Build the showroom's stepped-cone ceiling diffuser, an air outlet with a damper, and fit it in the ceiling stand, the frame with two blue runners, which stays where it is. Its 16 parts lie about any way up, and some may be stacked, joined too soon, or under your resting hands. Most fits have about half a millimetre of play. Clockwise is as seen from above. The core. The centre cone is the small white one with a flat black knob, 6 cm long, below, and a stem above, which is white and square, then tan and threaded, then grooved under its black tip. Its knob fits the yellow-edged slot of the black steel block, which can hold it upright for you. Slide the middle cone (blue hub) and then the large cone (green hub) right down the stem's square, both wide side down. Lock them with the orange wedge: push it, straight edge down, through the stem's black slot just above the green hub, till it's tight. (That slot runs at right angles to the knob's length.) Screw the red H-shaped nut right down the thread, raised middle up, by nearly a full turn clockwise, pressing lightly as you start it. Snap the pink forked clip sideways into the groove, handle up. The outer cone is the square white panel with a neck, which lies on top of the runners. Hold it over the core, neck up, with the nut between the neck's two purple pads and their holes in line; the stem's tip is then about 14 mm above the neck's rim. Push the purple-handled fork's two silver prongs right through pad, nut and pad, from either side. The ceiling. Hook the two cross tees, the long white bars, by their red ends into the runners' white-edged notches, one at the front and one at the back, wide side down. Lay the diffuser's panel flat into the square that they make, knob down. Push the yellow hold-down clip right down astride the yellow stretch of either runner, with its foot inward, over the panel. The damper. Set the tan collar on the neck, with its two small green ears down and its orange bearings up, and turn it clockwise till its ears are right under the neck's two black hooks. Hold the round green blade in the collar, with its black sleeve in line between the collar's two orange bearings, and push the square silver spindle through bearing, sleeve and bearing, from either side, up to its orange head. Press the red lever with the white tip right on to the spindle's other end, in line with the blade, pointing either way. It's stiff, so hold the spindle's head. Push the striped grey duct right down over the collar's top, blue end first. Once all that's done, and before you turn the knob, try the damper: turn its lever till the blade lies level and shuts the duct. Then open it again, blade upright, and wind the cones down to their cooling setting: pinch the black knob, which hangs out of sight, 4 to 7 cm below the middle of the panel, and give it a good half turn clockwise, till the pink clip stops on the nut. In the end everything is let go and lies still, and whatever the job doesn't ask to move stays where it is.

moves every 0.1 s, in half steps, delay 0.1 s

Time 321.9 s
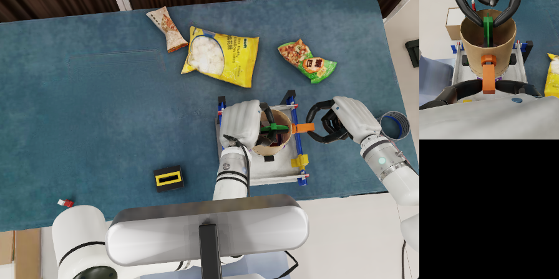C577 R557694301425565493493502600015e602612216 L537688300577563507491499600012e464617238

R494498499
R494498499
R494498499
R496500500
R496500500
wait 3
L500500500500500500514
L500500500500500500505
